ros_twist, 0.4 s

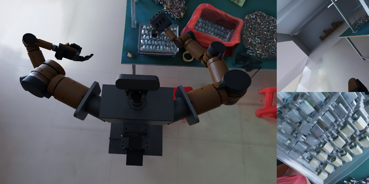R 688 -117 132, 14 -3 -99, -99 -4 -14, 24, tips -95 -79 144, -95 -113 147, -62 -116 141, -37 -90 42, -19 -109 35. L 440 519 206, 93 4 -35, 4 -100 0, 151, tips -94 46 167, -183 208 115, -160 232 111, -37 90 43, -18 109 35. Camera -223 -6 1337, 26 0 -97, 5 -100 1

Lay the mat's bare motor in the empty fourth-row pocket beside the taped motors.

right_twist: {linear: {x: 0.000, y: 0.002, z: -0.045}, angular: {x: 0.00, y: 0.00, z: -0.07}}
right_gripper: {position: 0.022}
right_thumb: {thumb_x: 0.000, thumb_y: 0.000, thumb_z: 0.000}
right_index: {index_x: 0.000, index_y: 0.000, index_z: 0.000}
right_middle: {middle_x: 0.000, middle_y: 0.000, middle_z: 0.000}
right_ring: {ring_x: 0.000, ring_y: 0.000, ring_z: 0.000}
right_little: {little_x: 0.000, little_y: 0.000, little_z: 0.000}
left_twist: {linear: {x: 0.000, y: 0.000, z: 0.000}, angular: {x: 0.00, y: 0.00, z: 0.00}}
left_gripper: {position: 0.151}
left_thumb: {thumb_x: 0.000, thumb_y: 0.000, thumb_z: 0.000}
left_index: {index_x: 0.000, index_y: 0.000, index_z: 0.000}
left_middle: {middle_x: 0.000, middle_y: 0.000, middle_z: 0.000}
left_ring: {ring_x: 0.000, ring_y: 0.000, ring_z: 0.000}
left_little: {little_x: 0.000, little_y: 0.000, little_z: 0.000}
